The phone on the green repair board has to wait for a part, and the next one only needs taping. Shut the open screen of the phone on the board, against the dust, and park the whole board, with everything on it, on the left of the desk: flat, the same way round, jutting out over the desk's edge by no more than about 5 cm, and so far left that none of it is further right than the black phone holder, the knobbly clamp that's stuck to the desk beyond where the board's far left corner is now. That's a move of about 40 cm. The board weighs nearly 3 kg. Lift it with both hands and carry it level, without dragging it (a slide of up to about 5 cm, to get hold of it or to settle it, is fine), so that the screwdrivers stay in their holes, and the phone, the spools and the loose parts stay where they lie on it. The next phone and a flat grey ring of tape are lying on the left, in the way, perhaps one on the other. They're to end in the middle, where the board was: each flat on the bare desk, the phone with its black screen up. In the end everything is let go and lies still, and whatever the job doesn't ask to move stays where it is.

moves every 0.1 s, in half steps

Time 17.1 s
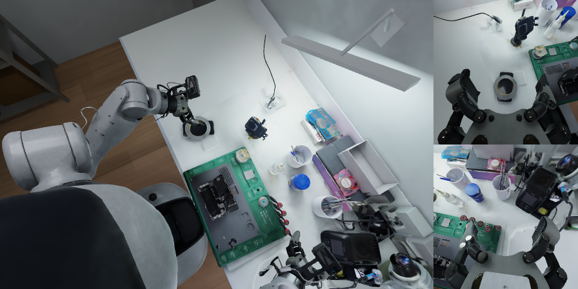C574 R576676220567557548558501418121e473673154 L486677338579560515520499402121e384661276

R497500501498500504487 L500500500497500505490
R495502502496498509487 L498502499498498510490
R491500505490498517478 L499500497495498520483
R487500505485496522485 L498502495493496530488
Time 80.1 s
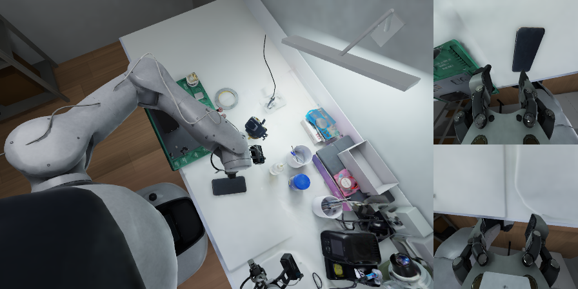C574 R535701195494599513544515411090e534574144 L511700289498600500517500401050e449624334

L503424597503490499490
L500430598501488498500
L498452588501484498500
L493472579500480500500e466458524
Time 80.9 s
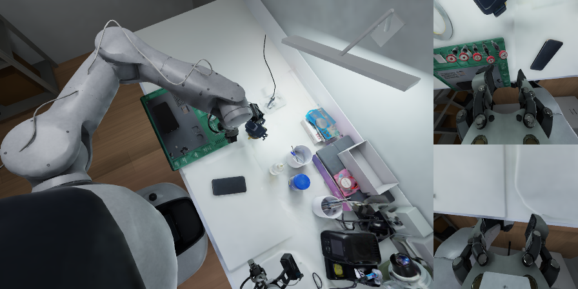C574 R535701195494599513544515411090e534574144 L509686317499600500536500407044e437610344

L489496579500476500500e472476511
L493498552500484500500e485474508
L491496556502484501500
L490496564499480502500
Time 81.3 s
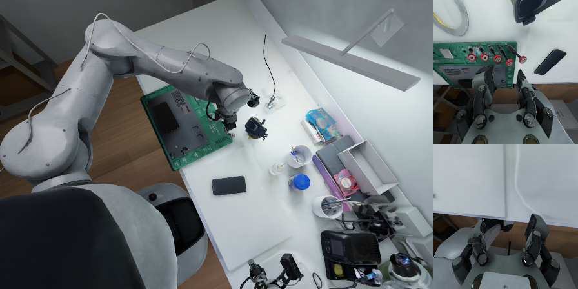C574 R535701195494599513544515411090e534574144 L507686329499600500548501412044e433606345

L487496578500476500500
L493496552500484500500
L491498551500484500500
L490496562498482499500
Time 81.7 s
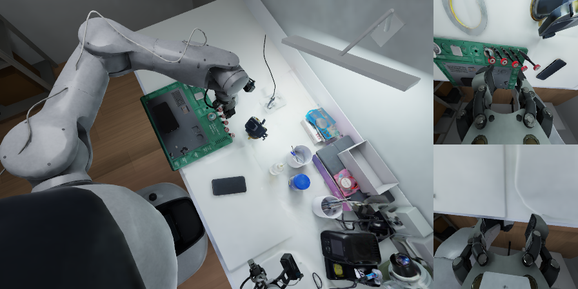C574 R535701195494599513544515411090e534574144 L506685340499600500559501419044e430605346

L487496578500476500500e488484503
L491498551500484500500e495484502
L490496553500484500500
L490496564500480500500
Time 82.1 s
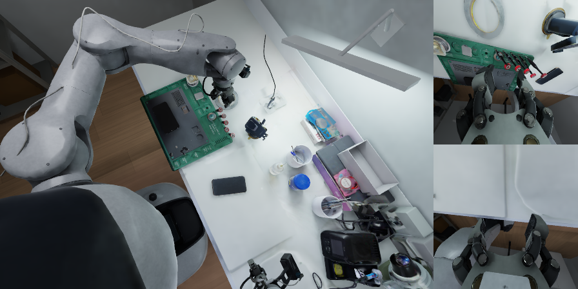C574 R535701195494599513544515411090e534574144 L504685352499600500568500427044e428604346

L486496580500476500500
L491496551500486500500
L491502551500482500500
L490506562500476500500
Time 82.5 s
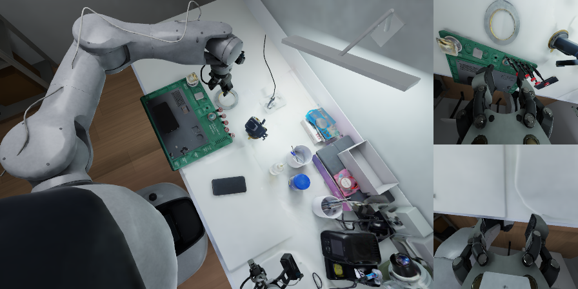C574 R535701195494599513544515411090e534574144 L502685364499600500578501437044e428604346

L490508568500476500500
L492524558500474500500
L492542554498470499500
L490538540499476502500
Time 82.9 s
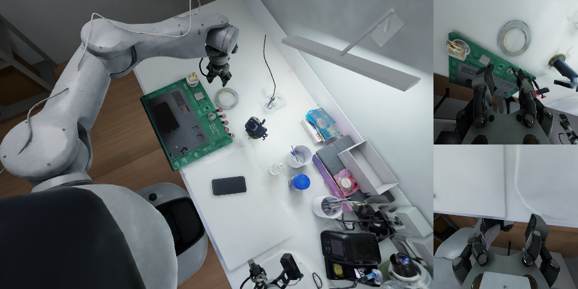C574 R535701195494599513544515411090e534574144 L501690376499600500588501453044e431607345

L492546525500484500500
L499560517498488499500
L494564513497490501500e523526489
L497558507
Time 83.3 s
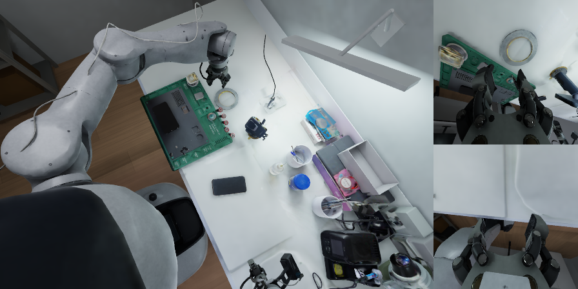C574 R535701195494599513544515411090e534574144 L501701379500600499592500460044e435612344

L496552503
L496548500
L498538499
L498528499
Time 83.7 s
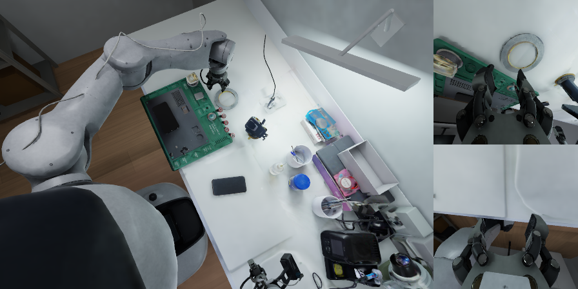C574 R535701195494599513544515411090e534574144 L500709379499600499592500460044e439616342

L498522499
L499518502
L500514500
L500512500
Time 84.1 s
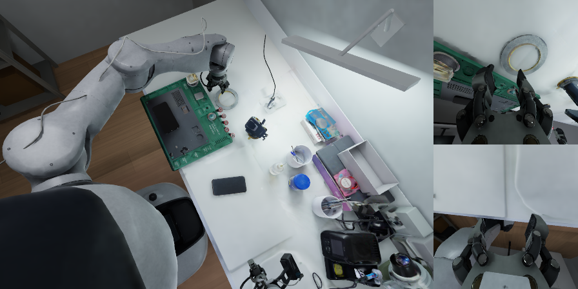C574 R535701195494599513544515411090e534574144 L500713379499600499592501460044e440618341

L500512500
L500512500
L500512500
L500510500
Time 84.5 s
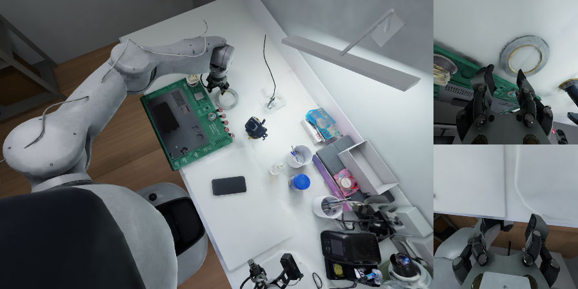C574 R535701195494599513544515411090e534574144 L500715379499600499592501460044e441619340

L499504502
hold
hold
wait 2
L500512500
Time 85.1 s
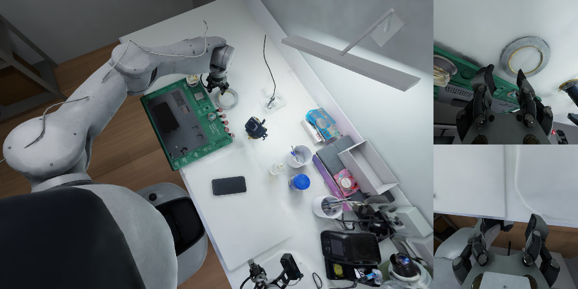C574 R535701195494599513544515411090e534574144 L500716379499600499592500460044e441619340

L500524500
L498520499
L497518501
L499518502
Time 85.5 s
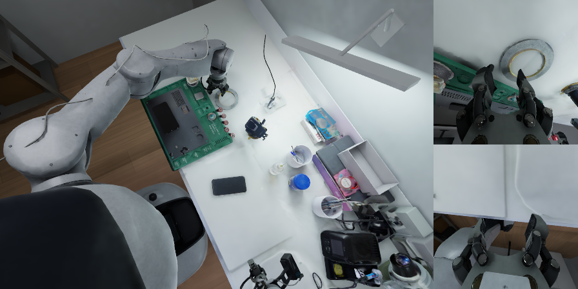C574 R535701195494599513544515411090e534574144 L500719380499600499592500460044e443622338

L498518499
L498514499
L497512501
L497514501
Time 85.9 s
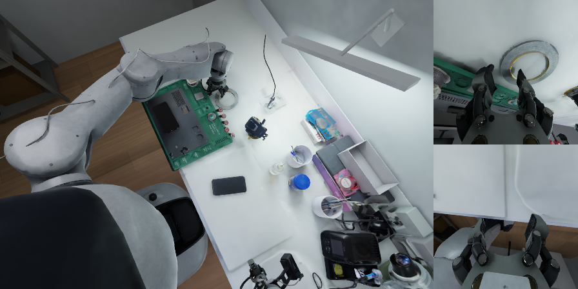C574 R535701195494599513544515411090e534574144 L500722380499600499592500460044e445623337

L500510500
L500508500
L500508500
L500506500502500501460
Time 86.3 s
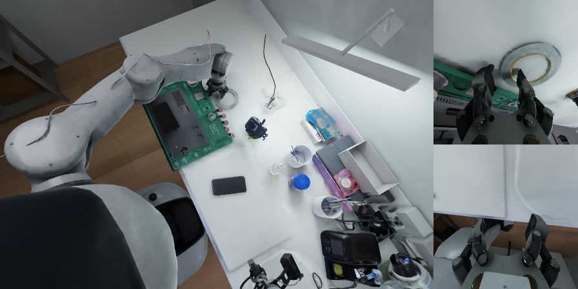C574 R535701195494599513544515411090e534574144 L500724380499600499592500460037e446624336

L500504500500500500460
L500502500500500500469
L497502501500500500484
L498502499500500500484
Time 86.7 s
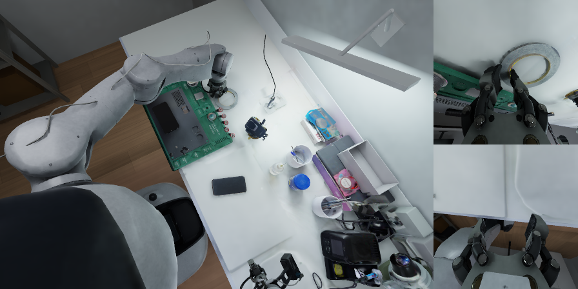C574 R535701195494599513544515411090e534574144 L500724380500600499592500460016e446625336

L498500499500500500484
hold
hold
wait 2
L500484500
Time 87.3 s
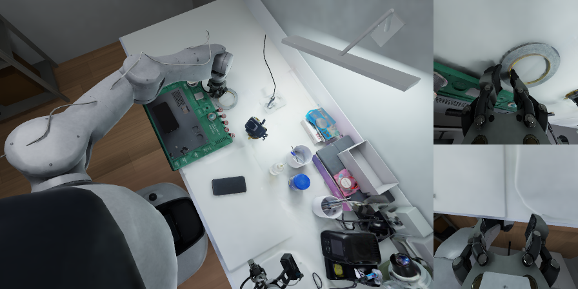C574 R535701195494599513544515411090e534574144 L500724379499600499592500460016e445624336

L502468501
L506428505
L508398506
L512382508
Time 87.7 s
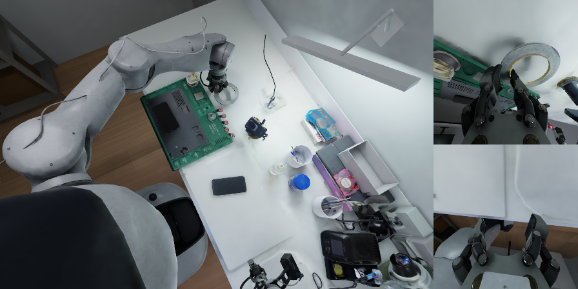C574 R535701195494599513544515411090e534574144 L500709379499600498592501461016e439616341

L512380503503504499490
L510392485503514499490
L509402471501524498490
L505432452501528498490
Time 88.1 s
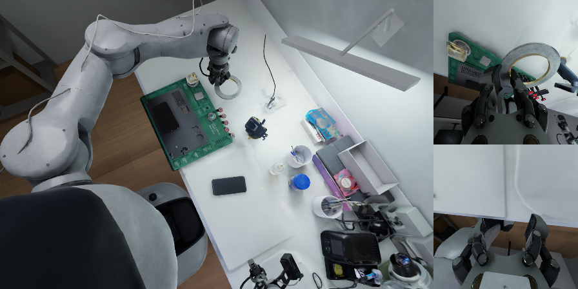C574 R535701195494599513544515411090e534574144 L501690375499600499587501451016e432606345

L508454442501530498490
L504472444500526500490
L509484444501524498490
L510492436501524498490
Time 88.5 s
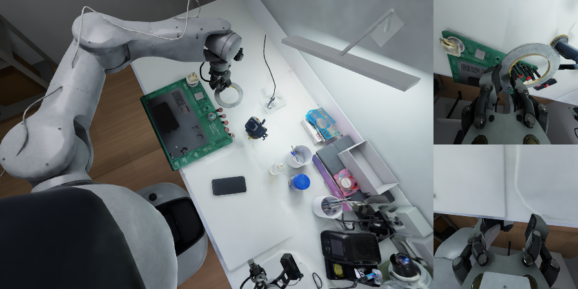C574 R535701195494599513544515411090e534574144 L502685363499600499577500436016e428603346

L510498427500524500490
L508498455502516501490
L508498455502516501490
L511500441500520500490
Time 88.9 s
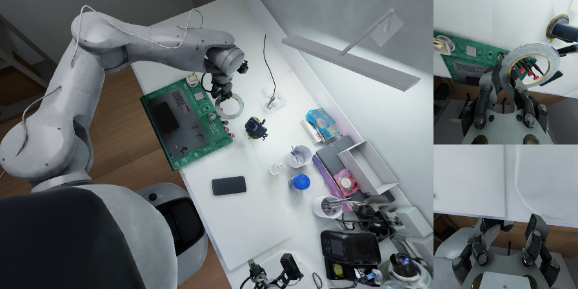C574 R535701195494599513544515411090e534574144 L503685352499600499568501427016e428602346

L514502425500524500490
L511500450501516498490
L510500447501516498490
L511500439500520500490
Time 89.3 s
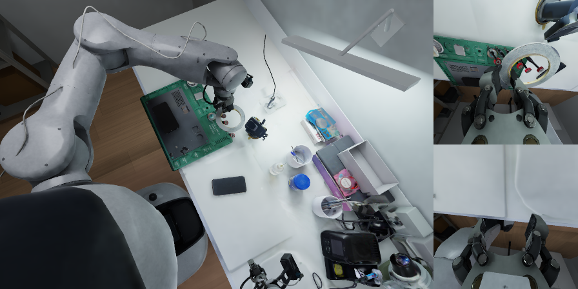C574 R535701195494599513544515411090e534574144 L505685340499600500558500419016e430603346

L514502425500524500490
L511500450500516500490
L509500449500516500490
L511502439503520499490
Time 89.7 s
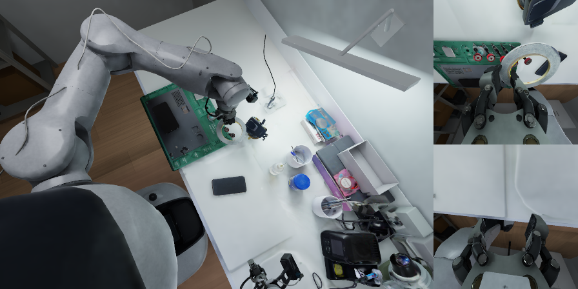C574 R535701195494599513544515411090e534574144 L507686328499600500548500412016e433603345

L514502425501524498490e533490491
L510500447500518500490e525488494
L510500452502518501490
L511502439500520500490
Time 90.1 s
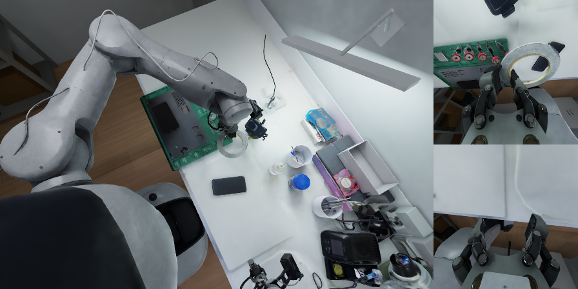C574 R535701195494599513544515411090e534574144 L509686316499600500535500406016e439602344

L512504424500522500490
L509502449501516498490
L508510451501512498490
L511518441500510500490
